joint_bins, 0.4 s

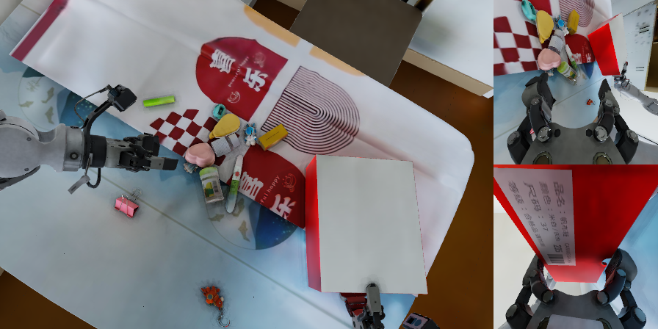R joints -73 -40 34 -78 45 -39 3, 438 -208 64, 84 54 -5, -4 -3 -100, 119. L joints 57 -23 -41 -93 -23 -10 -32, 450 256 149, 47 -67 -58, -13 -70 71, 83. Camera 395 42 754, 20 11 -97, 50 -87 0

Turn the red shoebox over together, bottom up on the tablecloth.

123 134 129 121 128 127 125 255 128 128 128 128 128 128 128 178
